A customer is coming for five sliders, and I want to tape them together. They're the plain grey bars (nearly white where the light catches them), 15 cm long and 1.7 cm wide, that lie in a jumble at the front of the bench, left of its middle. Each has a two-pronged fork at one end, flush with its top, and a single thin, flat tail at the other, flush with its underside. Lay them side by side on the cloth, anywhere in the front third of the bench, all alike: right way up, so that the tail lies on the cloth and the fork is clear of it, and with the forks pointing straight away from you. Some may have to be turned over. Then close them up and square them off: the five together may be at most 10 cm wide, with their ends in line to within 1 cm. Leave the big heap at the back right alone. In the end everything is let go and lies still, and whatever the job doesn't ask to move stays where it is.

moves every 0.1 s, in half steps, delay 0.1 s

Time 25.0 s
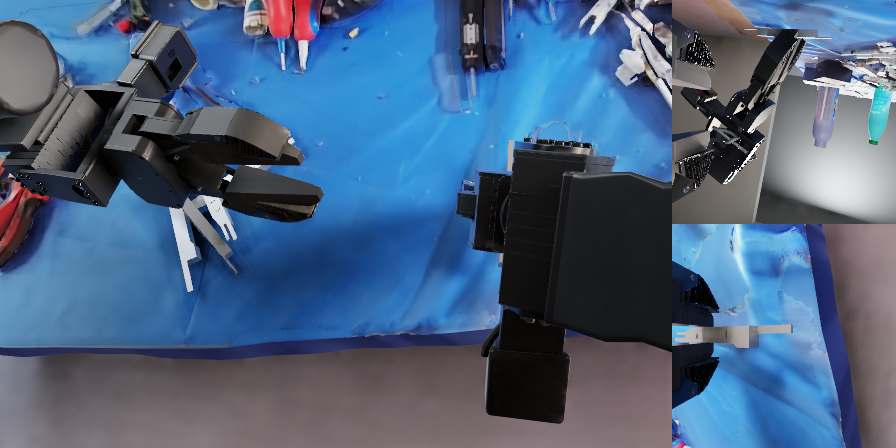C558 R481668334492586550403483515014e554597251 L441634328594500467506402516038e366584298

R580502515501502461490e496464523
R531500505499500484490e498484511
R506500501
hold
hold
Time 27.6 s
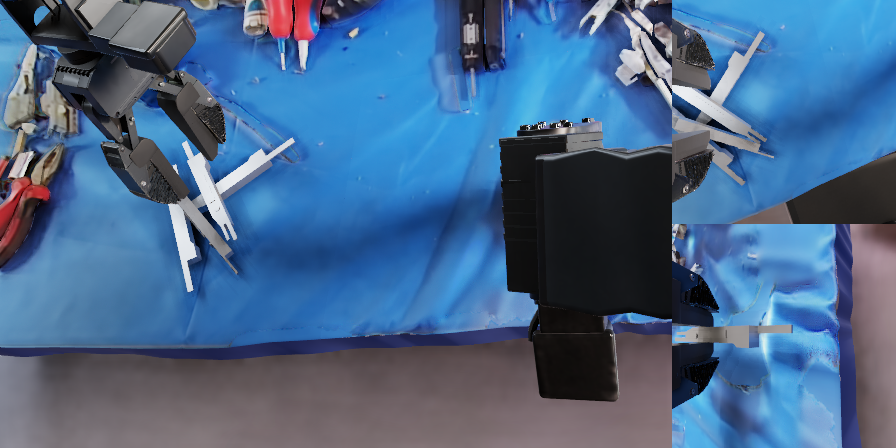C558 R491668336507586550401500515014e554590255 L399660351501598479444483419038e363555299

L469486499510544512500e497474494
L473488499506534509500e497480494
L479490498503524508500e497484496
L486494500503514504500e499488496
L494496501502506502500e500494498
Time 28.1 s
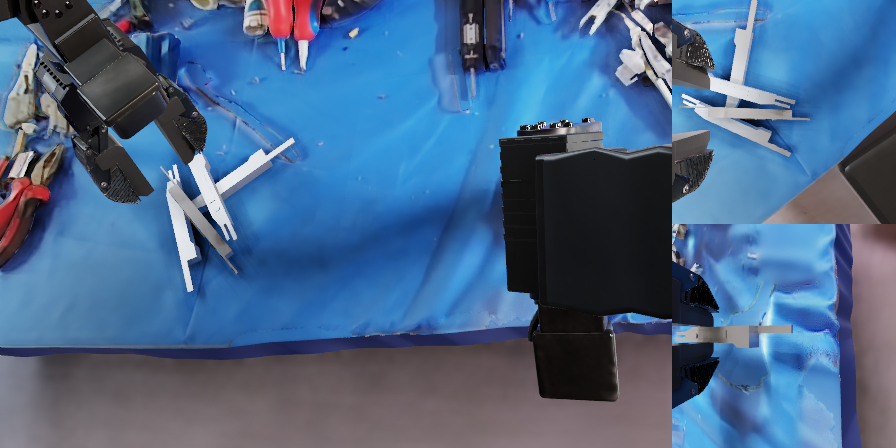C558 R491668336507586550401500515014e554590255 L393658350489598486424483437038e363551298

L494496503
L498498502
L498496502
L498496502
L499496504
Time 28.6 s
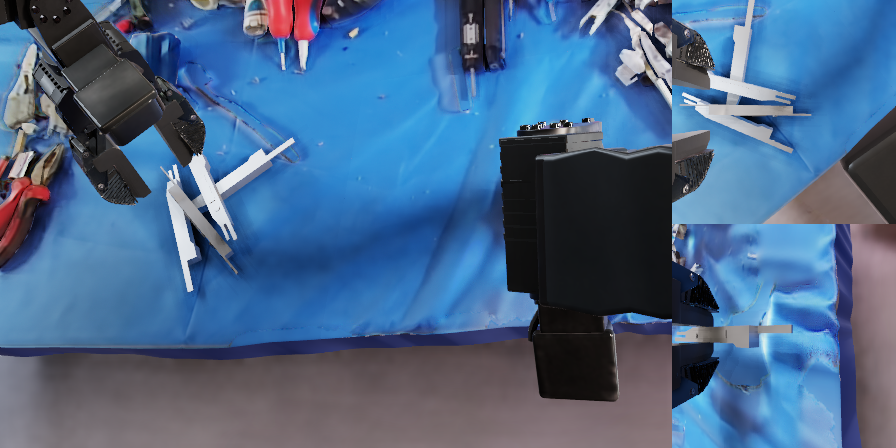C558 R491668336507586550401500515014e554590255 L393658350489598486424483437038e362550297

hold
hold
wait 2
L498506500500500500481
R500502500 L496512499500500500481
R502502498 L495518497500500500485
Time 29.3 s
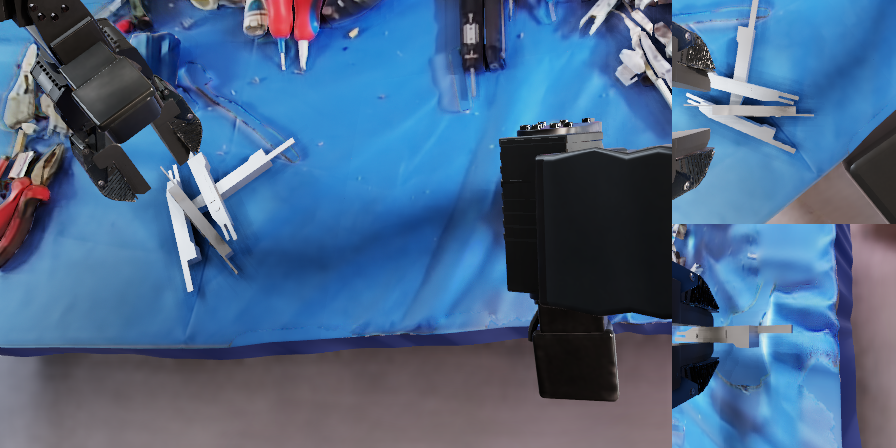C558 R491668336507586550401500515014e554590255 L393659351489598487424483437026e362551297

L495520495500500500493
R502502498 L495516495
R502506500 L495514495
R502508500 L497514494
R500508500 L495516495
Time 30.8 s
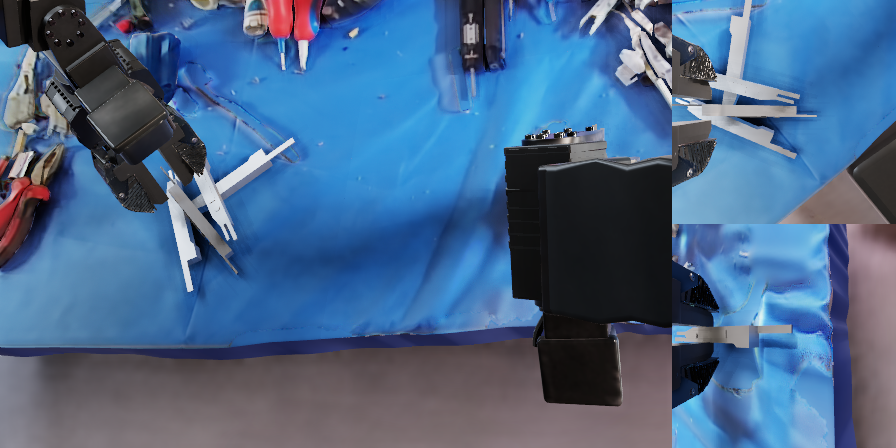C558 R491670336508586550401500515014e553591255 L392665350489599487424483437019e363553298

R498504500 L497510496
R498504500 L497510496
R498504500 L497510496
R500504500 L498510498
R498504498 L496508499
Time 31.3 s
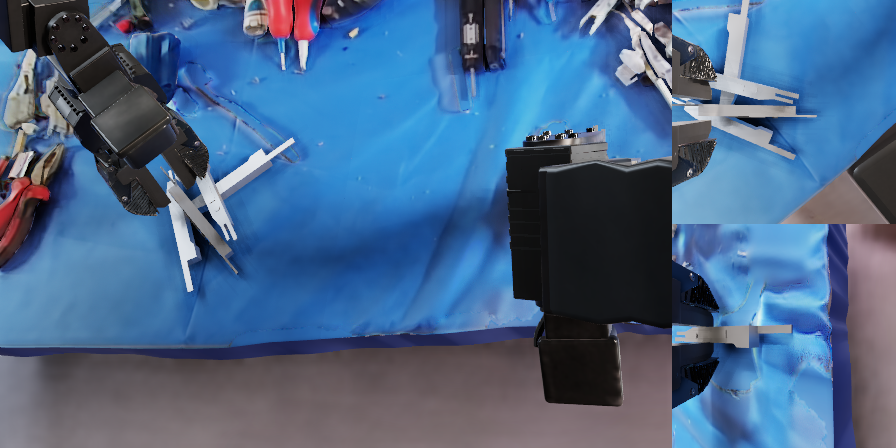C558 R491671336508586550401500515014e553592255 L392666350489599487424483437019e363554298

R500504498 L497506496
L497506496
L497506496
L499504496
L500502498
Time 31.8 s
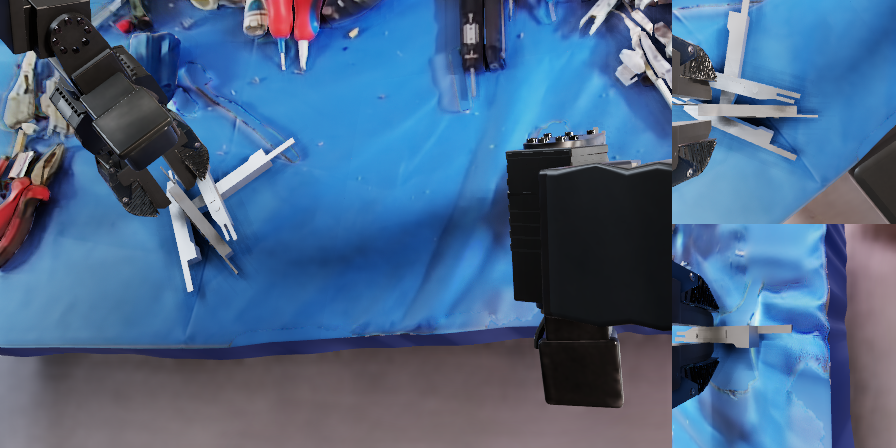C558 R491671336508586550401500515014e553592255 L391666350489598487424483437019e363554298

hold
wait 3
R500500500500498502514 L500500500500500500481
R500500500500498502512 L500500500500500500481
R502500500500500498510 L500500500500500500488
L500500500500500500488
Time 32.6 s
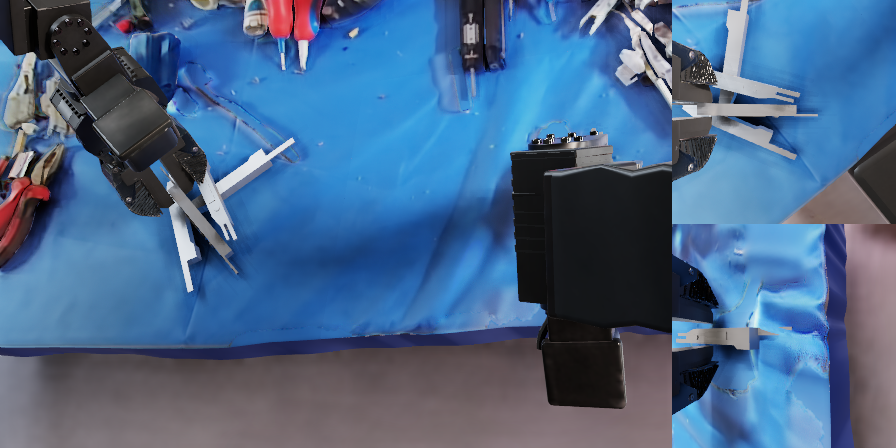C558 R491671336507586550401500515024e553592254 L391667350489598487424483437013e363554298

L500500500500500500488
hold
hold
R502490502 L500488500
R500480502 L500476500
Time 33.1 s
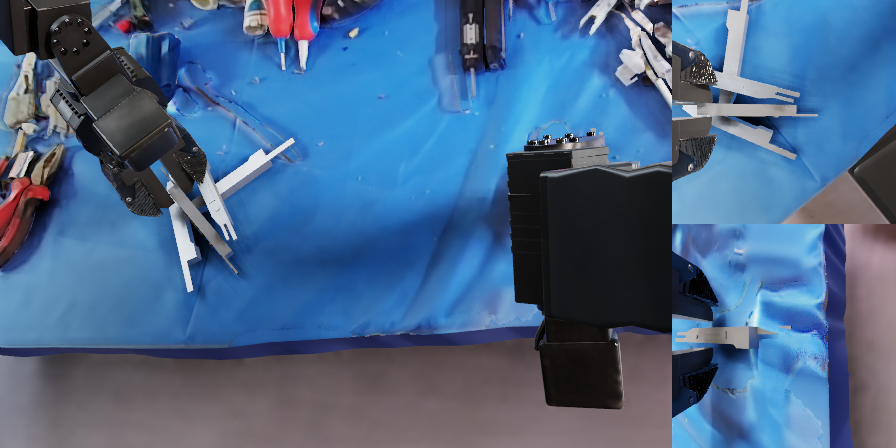C558 R491671335507586550401500514024e553591255 L391666350489598486424483437013e362553298

R500472502 L500468502
R498472502 L500466502
R500472502 L500468502
R500474502 L500470502
R501484504 L500482502
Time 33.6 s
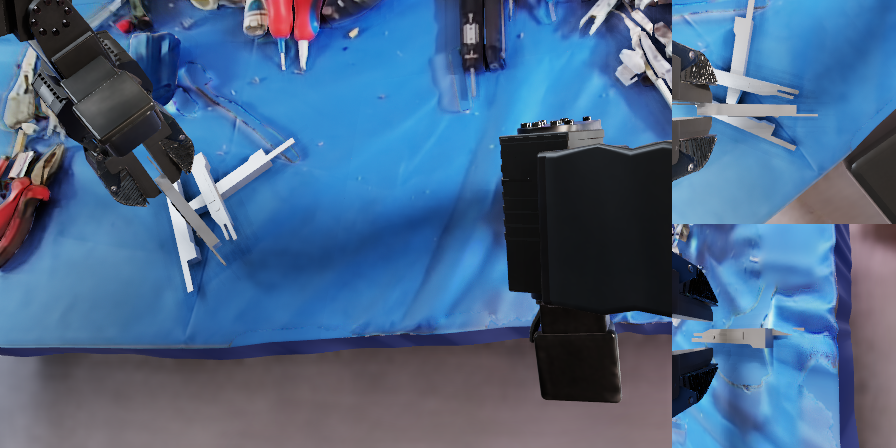C558 R491666335507586550401500515024e554589255 L391659350489598487424483437013e361551297

R500492502 L500492502
hold
hold
hold
hold
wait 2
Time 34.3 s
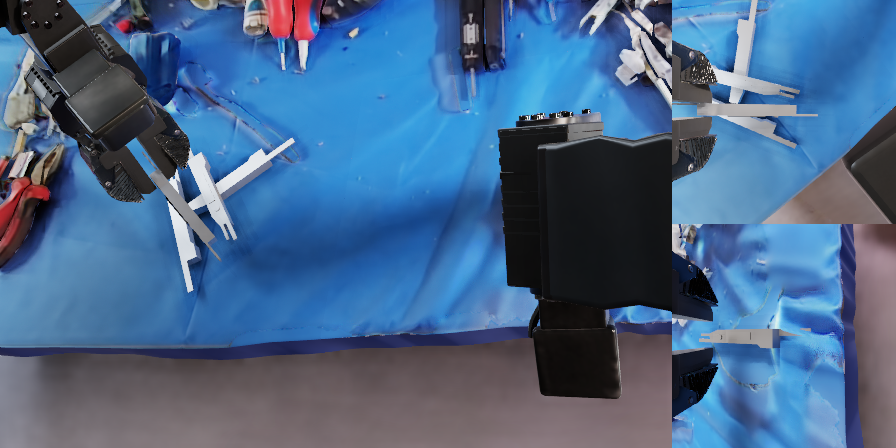C558 R491665336507586550401500515024e554589255 L391658350489598487424483437013e361550297

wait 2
L506500499500498498490e498500498
L516502497499490492490e494504499
L530506495497480484490e489510498
L543510492494470479490e486516498
L556508492491460473490e483522497
L562506493489452470490e479526496
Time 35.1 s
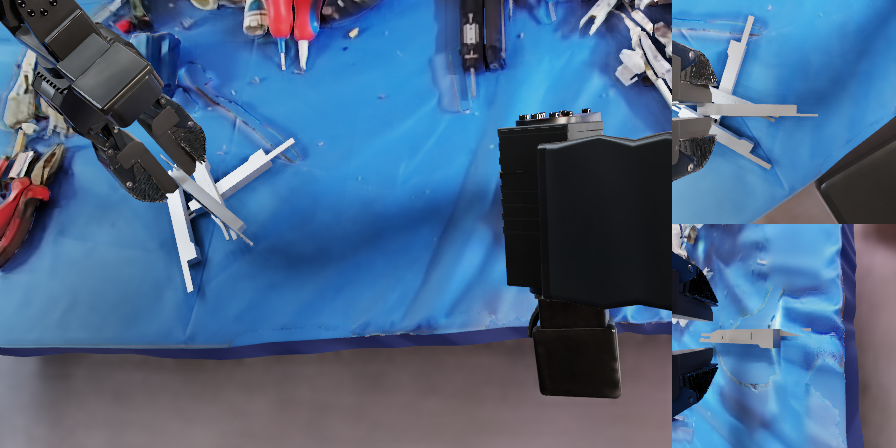C558 R491665336507586550401500515024e554589255 L400659349508598483438491422013e358553296

L560502494484446468490e475530494
L558498494480442467490e472532493
L554492497476438466490e472532489
L548488496470436467490e469532487
L537486493464436470490e469532485
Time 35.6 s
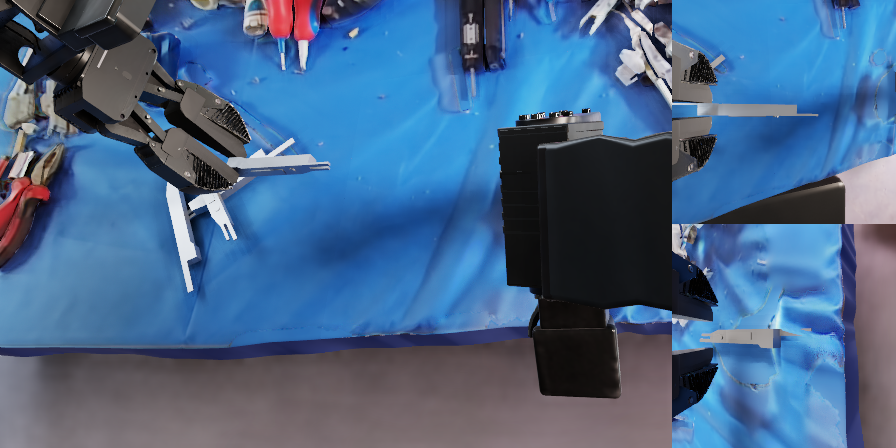C558 R491665336507586550401500515024e554589255 L416656347551584479490482402013e350560293

L531482491460438470490e469532483
L525476490458440471490e466530480
L520472486457444473490e468526479
L517470481455452473490e470524479
L517466479457460475490e474524480
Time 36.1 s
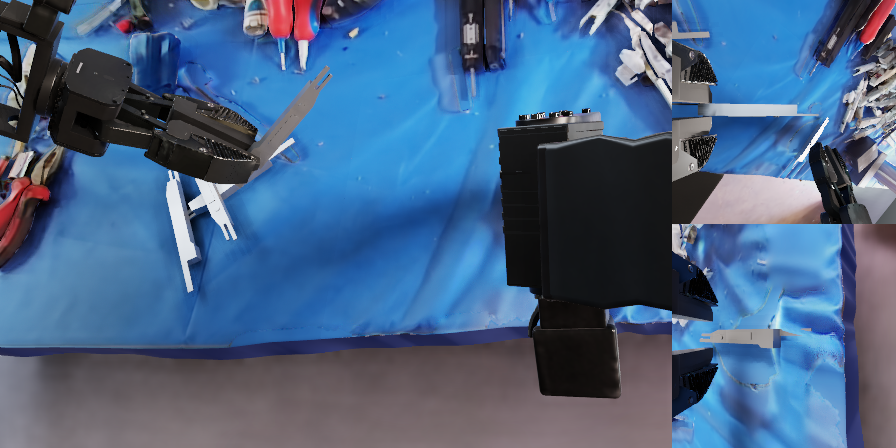C558 R491665336507586550401500515024e554589255 L423648344579559484526444422013e342567288

L511466480459464477490e474520480
L509462480462470478490e477516482
L507466481466478481490e481514483
L505468485473484484490e485512486
L502478489480488489490e488508490
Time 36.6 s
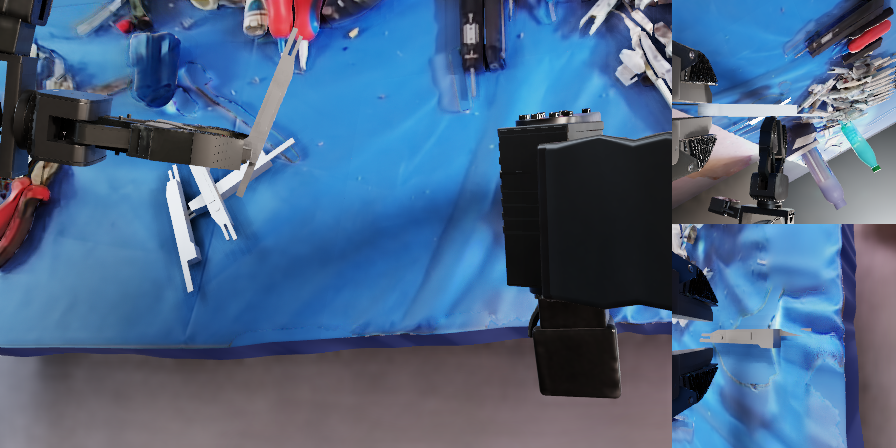C558 R491665336507586550401500515024e554589255 L425638339591540488529419449013e337570284

L499488494489492494490e493504493
L497498496e497502496
L499504496
L500506498
L500504498
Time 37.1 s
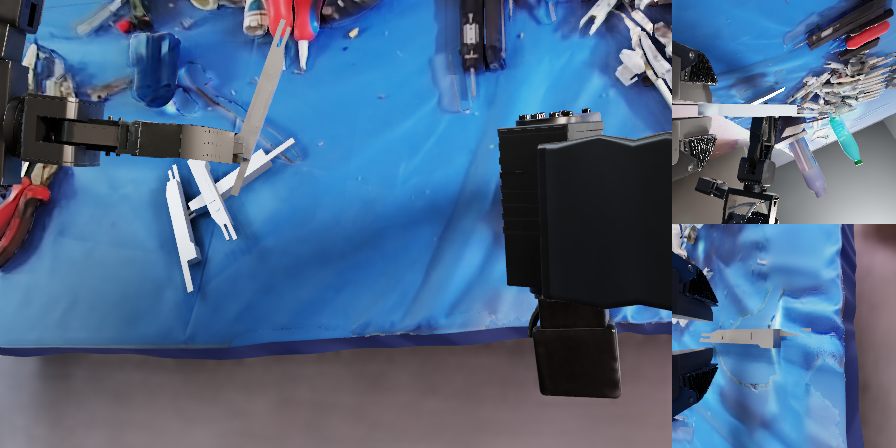C558 R491665336507586550401500515024e554589255 L425636339592538489528417452013e336571283

L500504498
L498506498
L498504498
L500504498
hold
R472486513501502508500e490502510
R399448538506508523500e460508537
R315400559508516543500e423514568
R265368551504520556500e396514579
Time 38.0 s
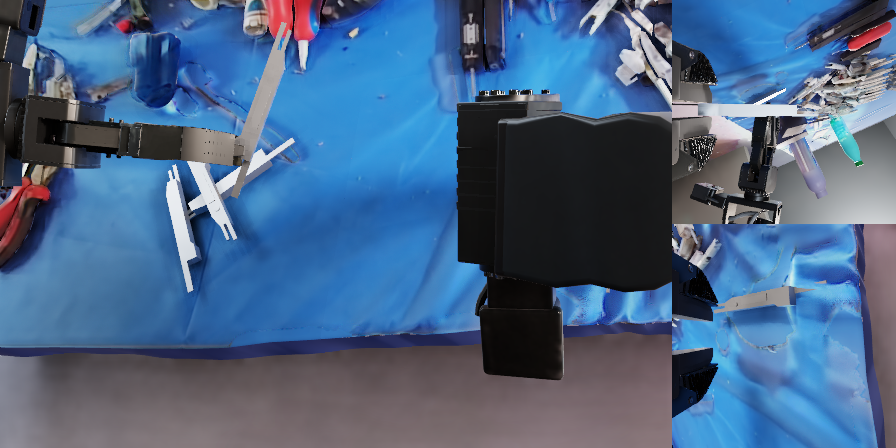C558 R471655341496585552404483521024e546590261 L425637339592538489528417452013e336571283

R267358528496520560500e387510572
R306376503489516551500e398506554
R380420497491510532500e431502532
R453468500496504513500e471502511
R494496501
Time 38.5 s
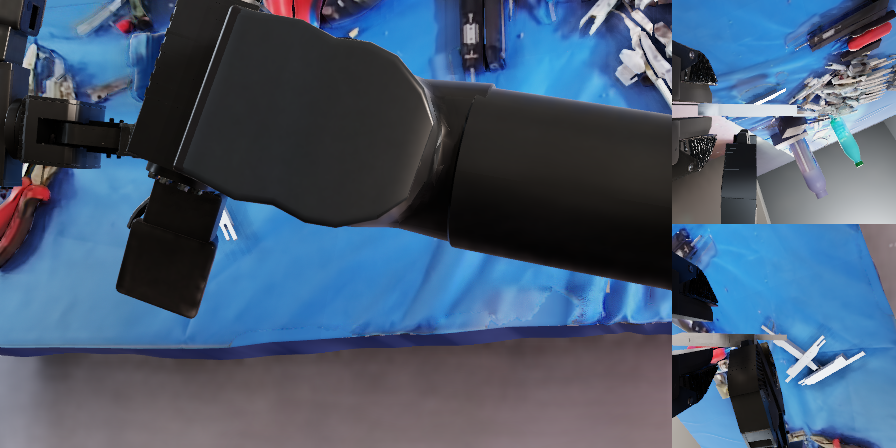C558 R431630344472582549418453533024e527592274 L425637339592538489528417452013e336571283

hold
R498504498
R498504498
R498504498
hold
hold
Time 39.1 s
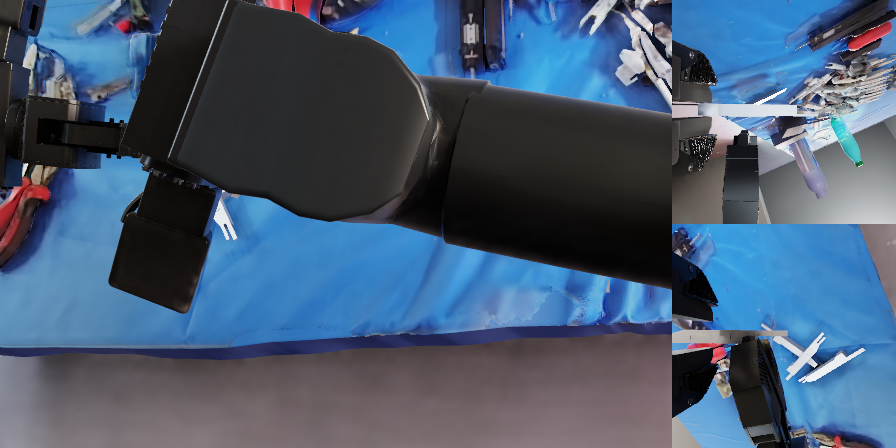C558 R432630344472583549419453533024e525592274 L425637339592538489528417452013e336571283

hold
R495510507e494504501
R488530522498500502500e484508503
R488536524e482508503
R498524513e490504502
R501506504
R500500502
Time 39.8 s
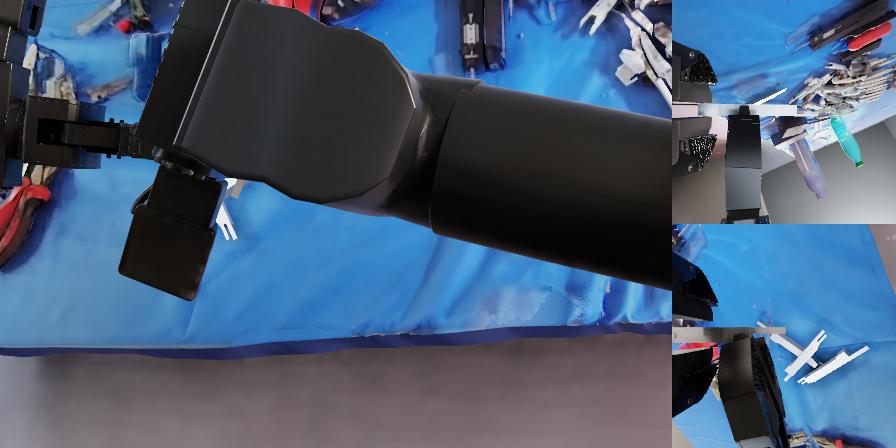C558 R430635348471583548419452534024e523593274 L425637339592538489528417452013e336571283

hold
hold
R500500500500500500475
R500500500500500500475
R500500500500500500483
R500500500500500500486
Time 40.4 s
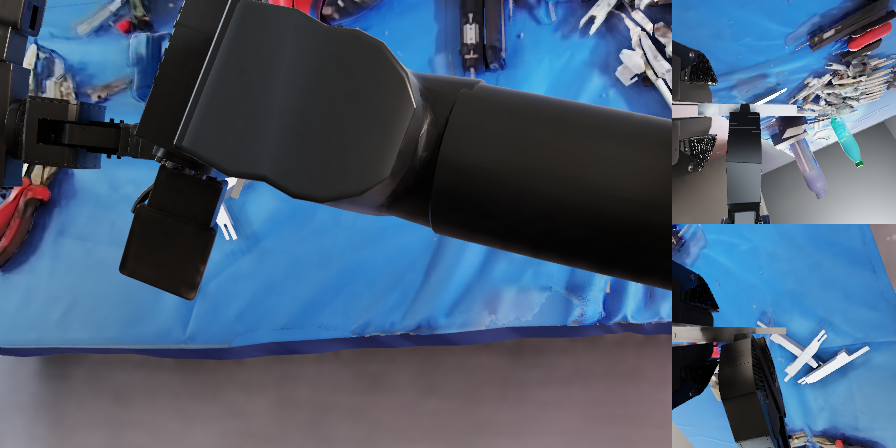C558 R430635348471583548419452534014e523593274 L425637339592538489528417452013e336571283

R500500500500500500486
R500500500500500500486
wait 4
L500500500500500500540
L500500500500500500540
L500500500500500500540
L500500500500500500528
L500500500500500500515
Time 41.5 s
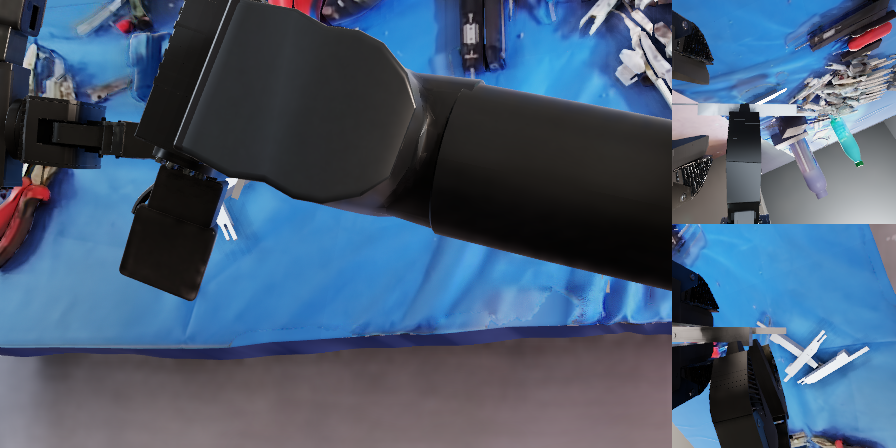C558 R430635348471583548419452534014e523593274 L425637339592538489528417452057e336571283

L500500500500500500507
hold
hold
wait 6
R504508499499498496490e500500500
R520528497494494491490e502496502
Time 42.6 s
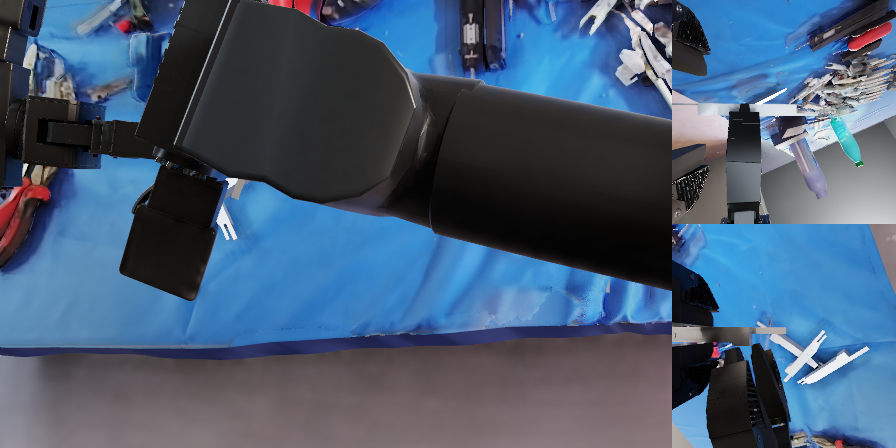C558 R430635347471583548419453534014e524593274 L425637339592538489528417452061e336571283

R541556493489490482490e508492501
R567580490481488475490e512486500
R586592483477484472490e514484502
R604590480474482470490e516482499
R617584474472482470490e516480499
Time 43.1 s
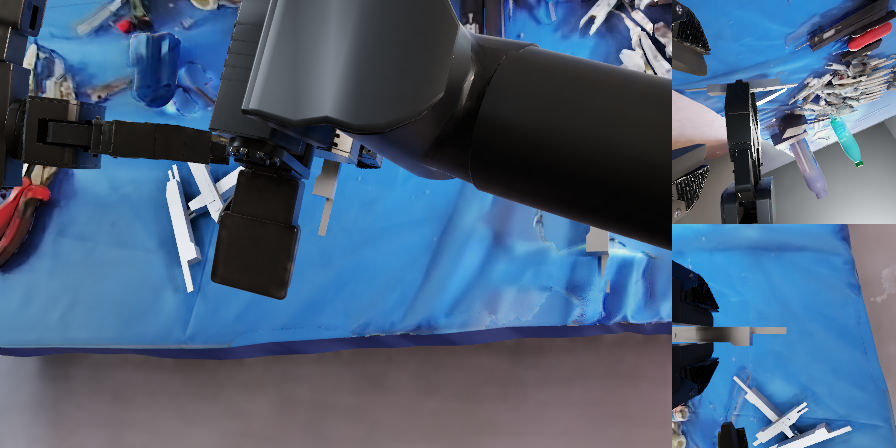C558 R446654343484594529407476527014e526590275 L425637339592538489528417452061e336571283

R621570471471484475490e516480499
R621556471472486479490e516480499
R611540473477488482490e514482500
R597526475480490487490e514486498
R574516479484492493490e510490498
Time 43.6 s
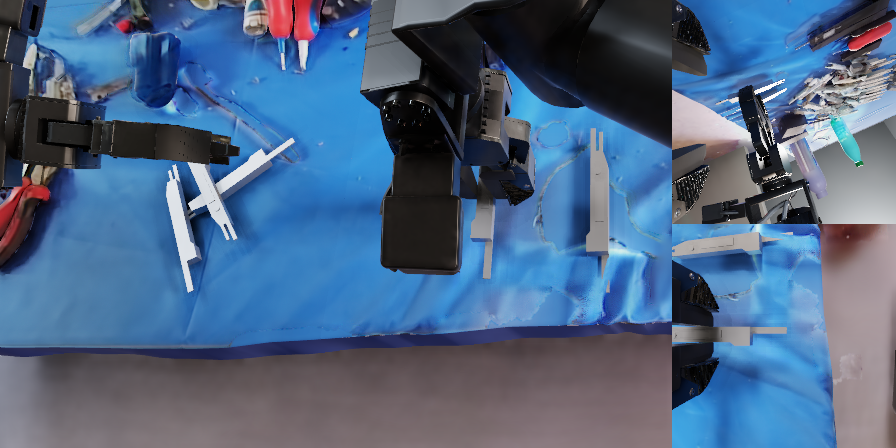C558 R472667334498600504401497516014e529586275 L425637339592538489528417452061e336571283

R547508490491496493490e508492499
R519504495e502496500
R506502499
hold
hold
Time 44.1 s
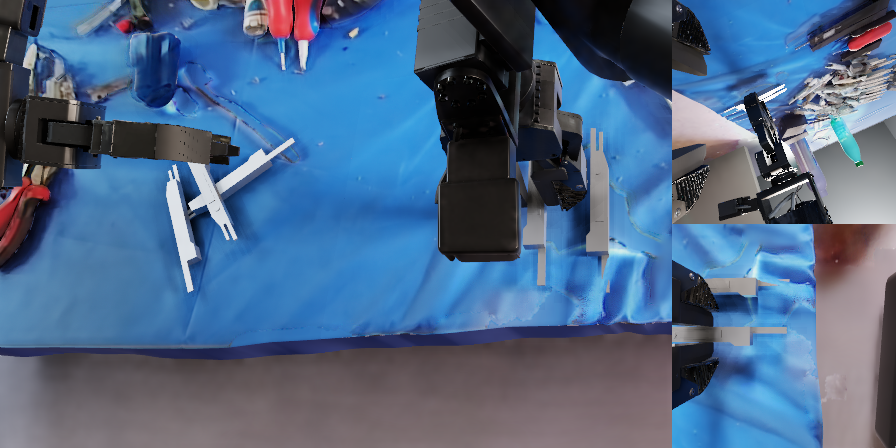C558 R478668333500600500401500514014e530584275 L425637339592538489528417452061e337571284

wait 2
L499504504502502502500e502500502
L498512513507502505500e507500505
L496524525516502507500e510498508
L492538536522504510500e515496514
L489546542529508515500e522496519
L488548549536512518500e524494520
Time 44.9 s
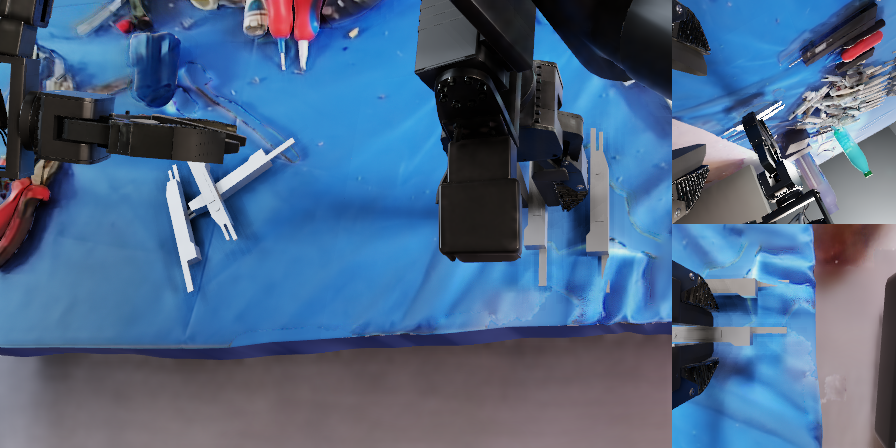C558 R478668333501600500401500514014e530584275 L424646347587548492533431435061e341570287

L489546553540516519500e528494523
L487546553544522521500e533492525
L489540551547528522500e537490526
L490536546549536524500e539488526
L494528538549542524500e541488525
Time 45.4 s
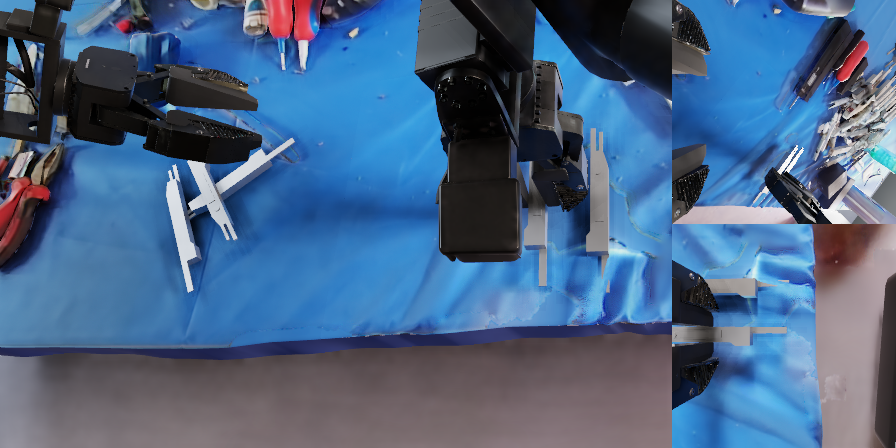C558 R478668333501600500401500514014e530584275 L422656358576565496524466409061e348568292

L495524527549548524500e543486523
L495520515547556524500e545484523
L490518502541560525500e547484522
L486514490535564524500e544484519
L478514481531566525500e544484517
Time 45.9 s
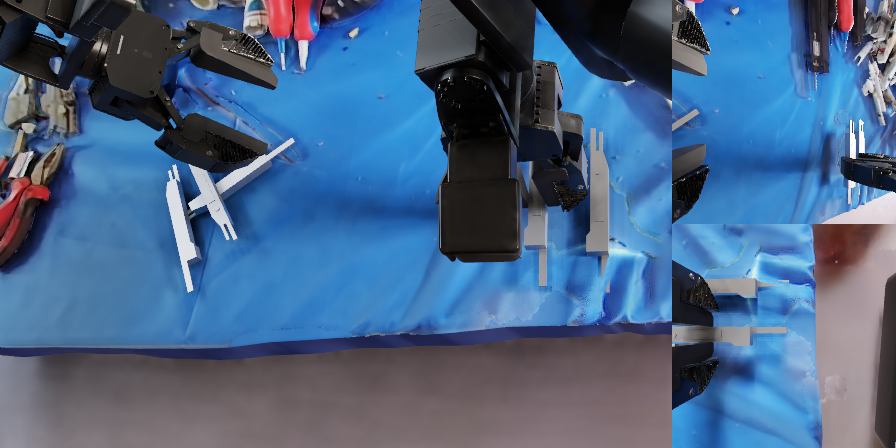C558 R478668333501600500401500514014e530584275 L421661360558581489475505403061e359565298

L471514475525564526500e541482515
L462510470519564527500e541482513
L454506469515560526500e538482510
L446504471510554525500e534482508
L443500473506548523500e529484505
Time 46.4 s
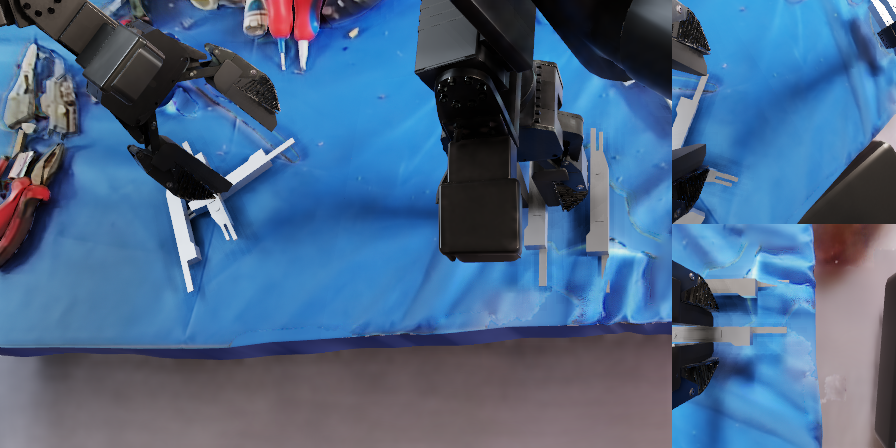C558 R478668333501600500401500514014e530584275 L412664351529593478425508434061e369561301

L446496479504540522500e525488504
L453492486501532520500e519488503
L464492490500524514500e514492502
L479494498501514508500e508494501
L488496502e504496499
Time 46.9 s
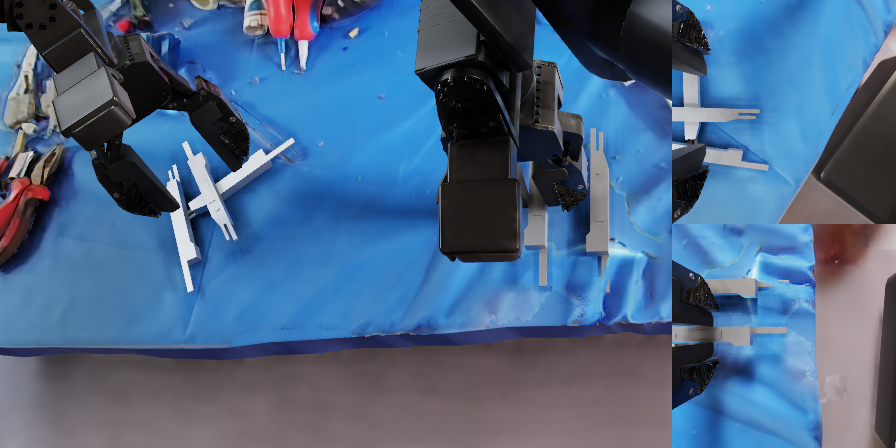C558 R478668333501600500401500514014e530584275 L402664346508596474410496457061e374559302

L497496505
L499496504
L501496504
L501498504
L501498504
hold
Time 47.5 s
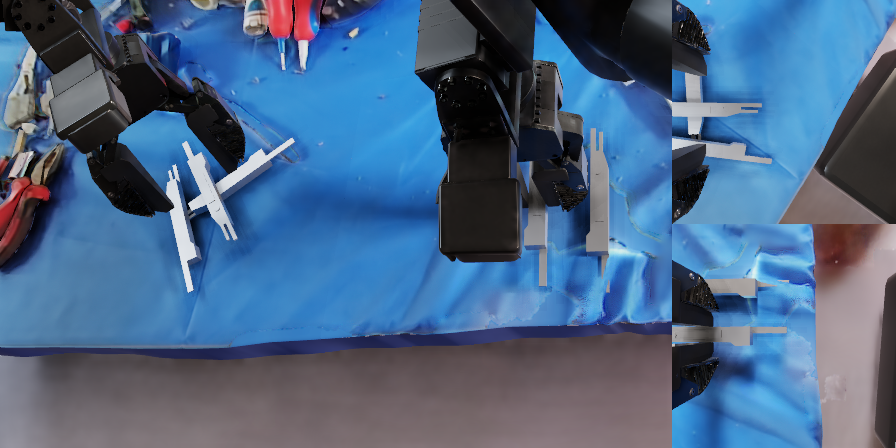C558 R478668333501600500401500514014e530584275 L401663347508596474410496457061e374559302

hold
hold
L498504500500500500464
R500502498500502502490 L498508500500500500464
L498512500500500498470
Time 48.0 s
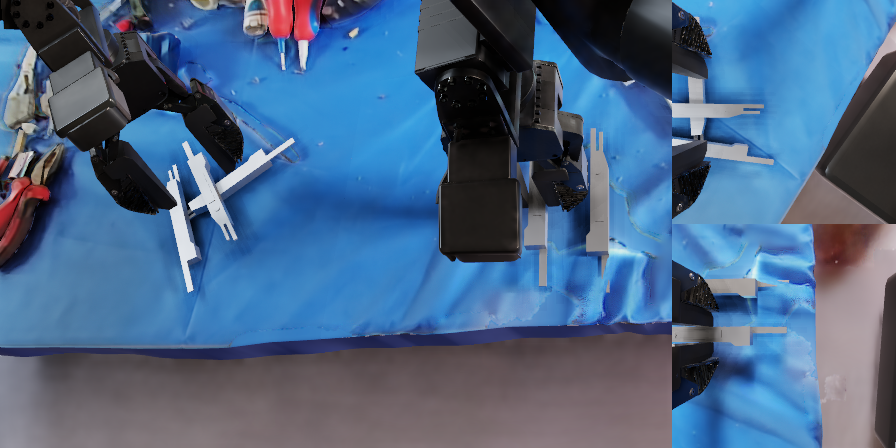C558 R478668333500600500401500514014e530584274 L401664347508596475410496457034e374559302

R500504498 L498512498500500498486
L500510498500498500495
R498504500 L500508498
R498506500 L500508498
R500506500 L500510500
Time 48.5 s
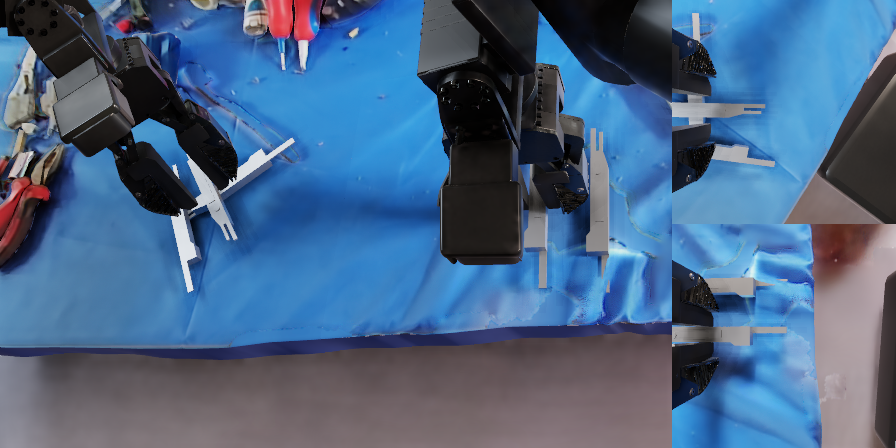C558 R478669333500600500401500514014e530585274 L401666347509596475410497456026e374561302

R500506500 L500510498
R500508500 L500508498
R498508498 L500506498
R500508498 L500508498
R500506498 L502508498
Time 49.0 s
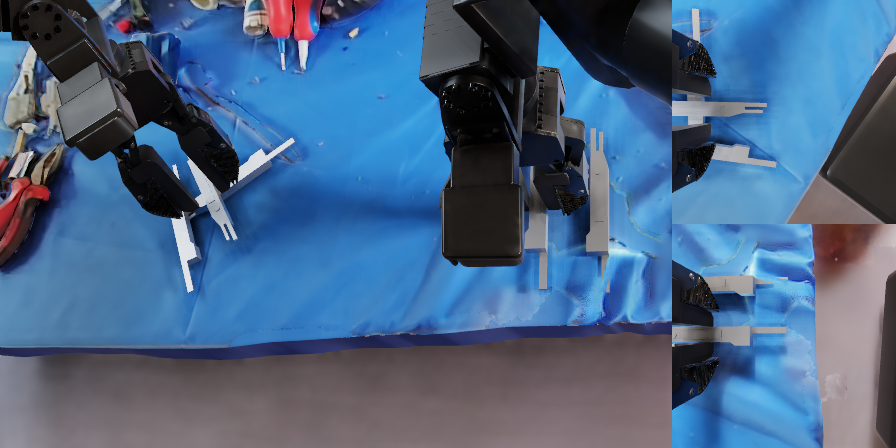C558 R478670333500600501401500515014e530585274 L400667347509596475410496456025e375562302

R500506498 L502508498
R500508498 L502506500
R500508498 L502506500
R500508498 L502508498
R500508498 L502508498
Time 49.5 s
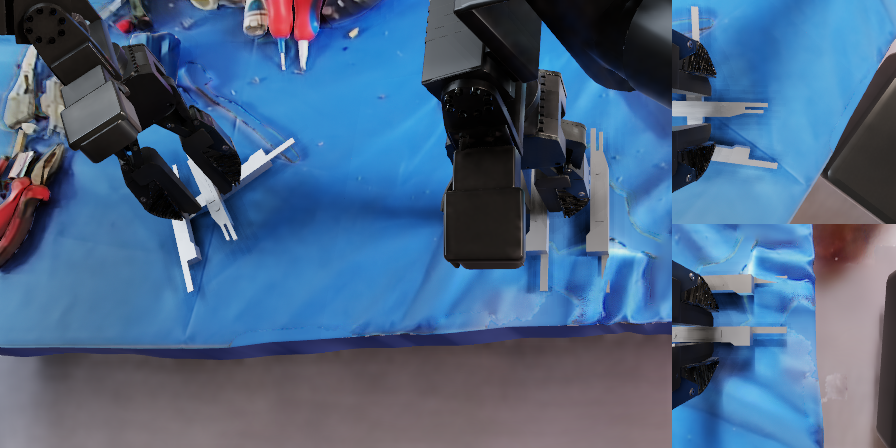C558 R478671333500600501401500515014e530586274 L401668347509596475410496456025e375563303

R500506498 L502506498
R500504498 L502504500
hold
hold
hold
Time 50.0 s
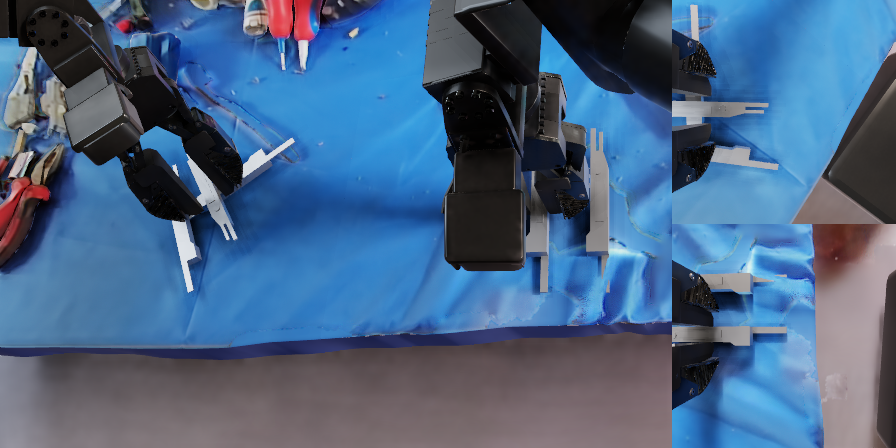C558 R478672333500600500401500515014e530586274 L401669347509596475410497456025e375563303

hold
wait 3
R500500502500502500514 L500500500500500500475
R500500502500502500511 L500500500502500500475
R500500500500500500509 L500500500502500500483
L500498500500500500487
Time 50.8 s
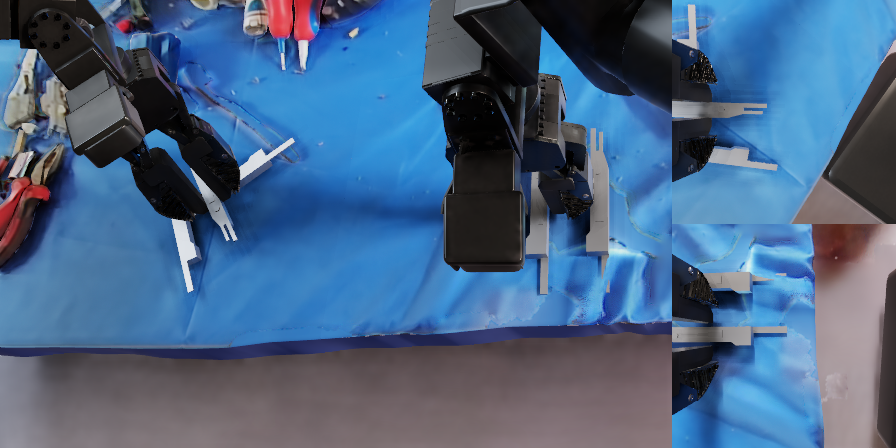C558 R478672333500600501401500515024e530586274 L401669347509596475410497456014e375563303

L498500500500500500487
L500500500500500500487
hold
R500488500 L500490498
R500476500 L500478500
R501468504 L499470504
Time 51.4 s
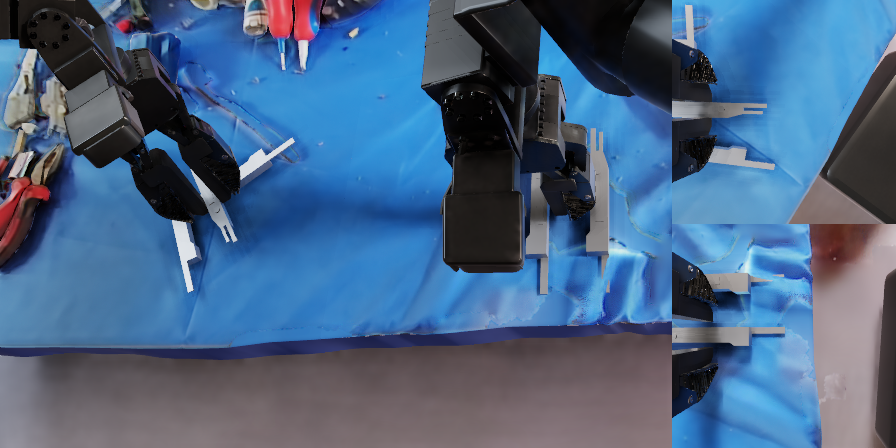C558 R478671332500600500401500515024e530586274 L401667347509596474410496457014e375562302

R501466506 L499470504
R501470504 L498476502
R499482504 L498486502
R499492504 L498494502
R501496504
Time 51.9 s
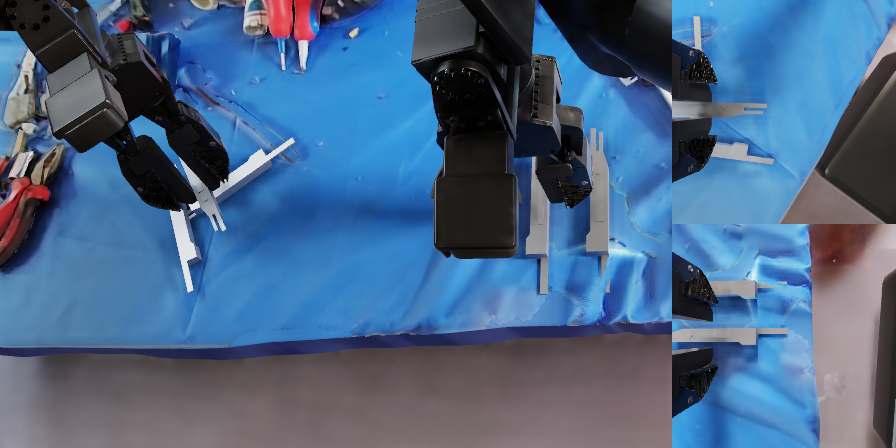C558 R478666332500600500401500515024e531583274 L401663347509596475410497457014e374558302

R501496504
R500496502
R500496502
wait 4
L510500500499498496490e498498498
L536500500500490486490e491498497
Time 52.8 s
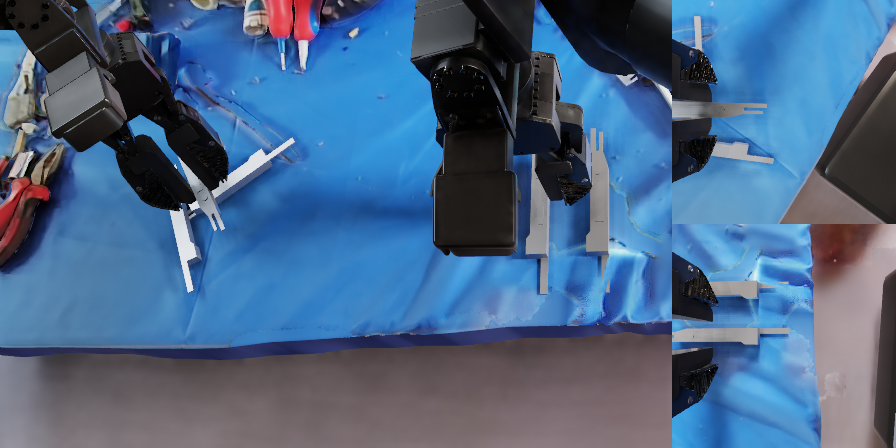C558 R478665333500600500401500515024e532583274 L401663347510596475410497456014e373558302

L573500499499478472490e485498496
L606494502499466458490e479498496
L628478512497454448490e472498493
L635462527496444442490e466500492
L632446544494436440490e463500488
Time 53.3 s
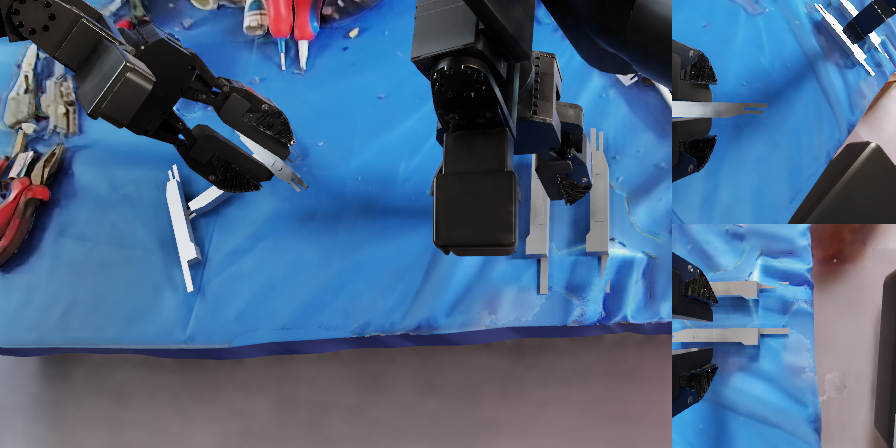C558 R478665333500600500401500515024e532583274 L432657353559580489444531423014e366558300

L612434560490428441490e459500487
L587430570484420444490e457500485
L553438574479416449490e454500482
L522454567474414456490e454502480
L492478550468416465490e453502478
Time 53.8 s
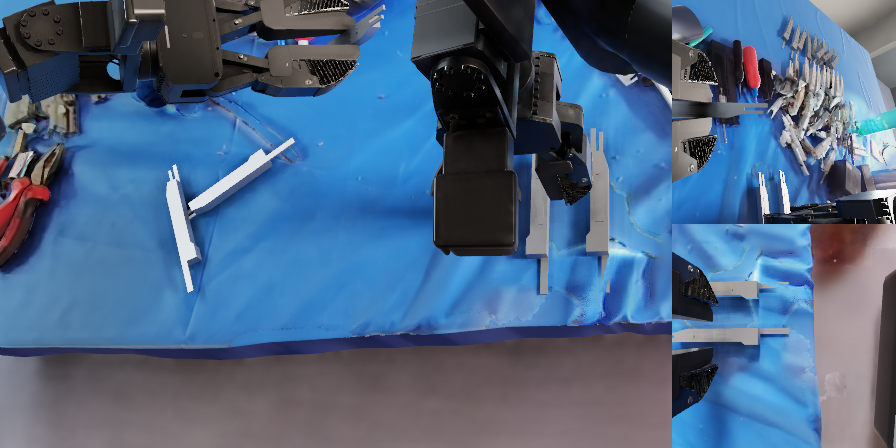C558 R478665333500600500401500515024e532583274 L445644373578550537529523407014e355559296

L475502521461424474490e455502477
L466522492456432483490e457502477
L465536461456440491490e459502477
L470542432455450498490e461504476
L478540410456460502490e466504478
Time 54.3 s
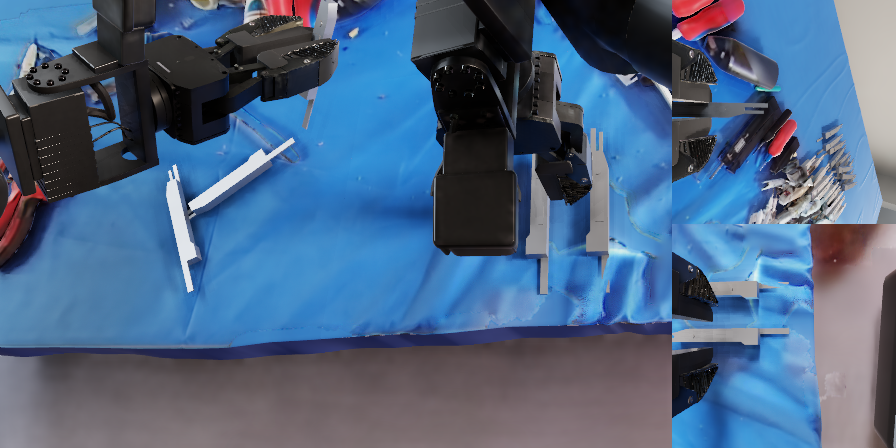C558 R478665333500600500401500515024e532583274 L435652368556561556576490435014e346559291

L485534401460470503490e470502479
L491526400464480504490e474502480
L491518412470488505490e479502483
L497506434480494503490e486502488
L499500462490496504490e493500493
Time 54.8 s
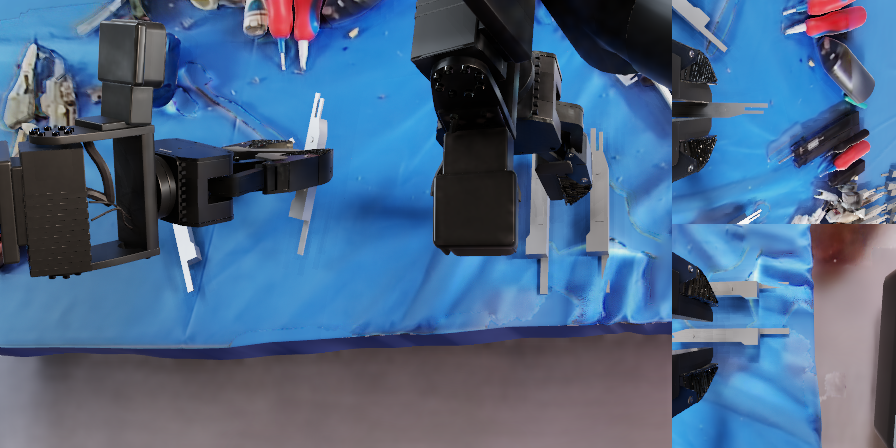C558 R478665333500600500401500515024e532583274 L431659345543579544587478455014e340560286

L504498485e498500498
L506496497
hold
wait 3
L501506504498498502490e507502505
L499516518493490509490e524504520
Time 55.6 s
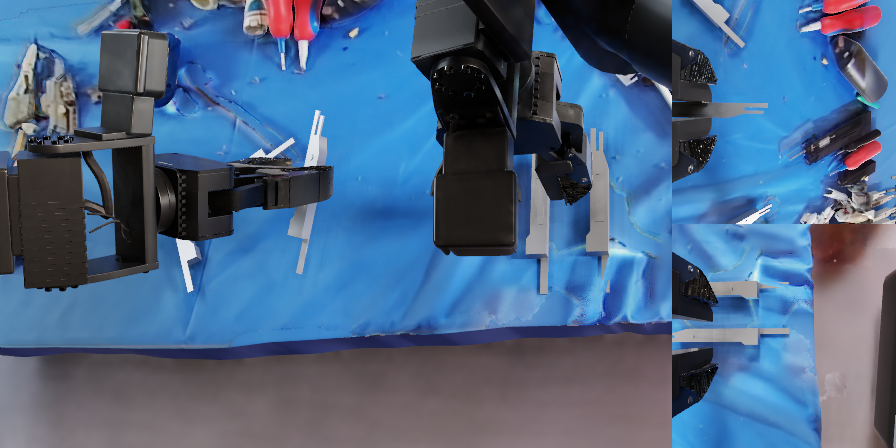C558 R478665333500600500401500515024e532583274 L431659343541580543588478457014e342561287

L503524530489480520490e549510538
L517528527486474525490e572518550
L538530508480474524490e584526552
L550528485474476523490e589532547
L559522465473480519490e586536538
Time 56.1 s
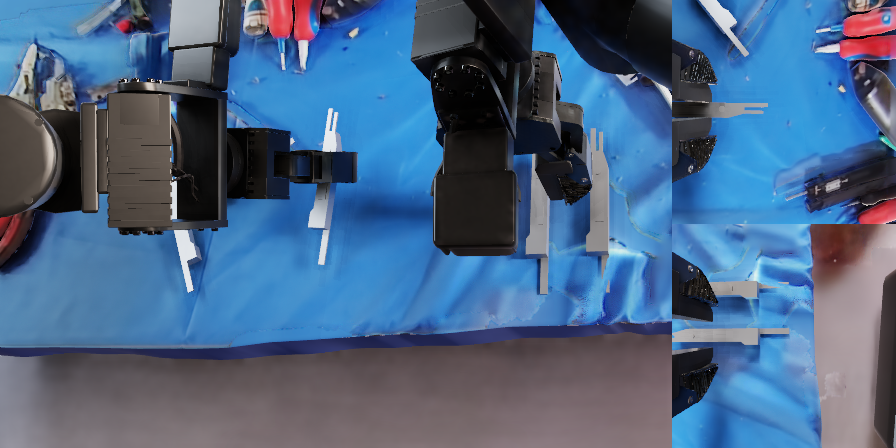C558 R478665333500600500401500515024e532583274 L435666346512593535598494481014e356565296

L558514459476486514490e570532526
L539508469483492507490e545522514
L518502489494498501490e517510505
hold
hold
